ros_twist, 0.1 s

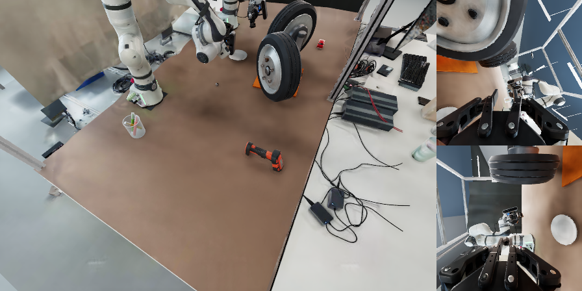R 284 -10 271, -5 100 -2, 0 -2 -100, 20. L 330 182 241, 31 -95 1, -29 -8 95, 42. Camera 853 -1130 863, -29 48 -83, 87 50 -2

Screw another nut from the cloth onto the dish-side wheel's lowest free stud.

right_twist: {linear: {x: -0.001, y: 0.001, z: -0.004}, angular: {x: 0.00, y: 0.00, z: 0.00}}
right_gripper: {position: 0.000}
left_twist: {linear: {x: -0.046, y: -0.099, z: 0.011}, angular: {x: -0.06, y: 0.22, z: -0.22}}
left_gripper: {position: 0.042}
